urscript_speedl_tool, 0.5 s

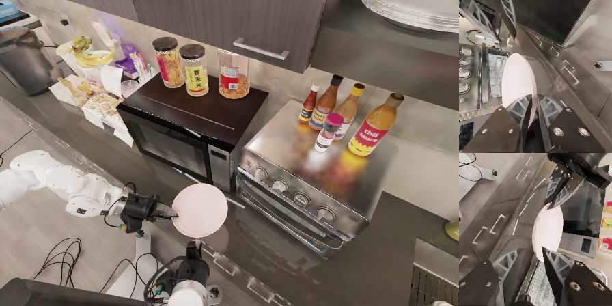R -98 654 166, -4 63 78, -3 -78 63, 28. L -188 687 265, 79 61 -1, -60 78 -18, 6. Camera 847, -1 79 61, 100 1 0

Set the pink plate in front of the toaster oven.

speedl(in_tool([0.004, 0.001, 0.059, -0.01, 0.01, 0.00]), a=5) # right
rq_move(164) # right
speedl(in_tool([0.000, 0.000, 0.000, 0.00, 0.00, 0.00]), a=5) # left
rq_move(255) # left
